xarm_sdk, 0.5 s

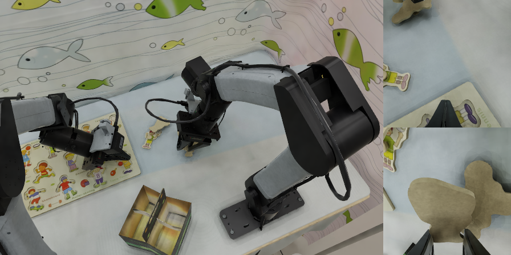R 213 -123 52, 2 45 -89, -29 -85 -43, 27. L 251 26 44, -32 -71 -63, -88 46 -7, 0. Camera -120 11 709, 48 -22 -85, -41 -91 0
right.set_servo_cartesian([213.4, -122.6, 51.8, -154.1, 6.5, -15.9])
right.set_gripper_position(233)
left.set_servo_cartesian([250.5, 26.2, 44.2, -173.7, -50.9, -122.4])
left.set_gripper_position(0)

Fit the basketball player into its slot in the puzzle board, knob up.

right.set_servo_cartesian([257.2, -34.4, 97.3, -122.5, -26.2, 2.6])
right.set_gripper_position(190)
left.set_servo_cartesian([254.8, 32.2, 66.8, -174.1, -52.5, -120.0])
left.set_gripper_position(305)
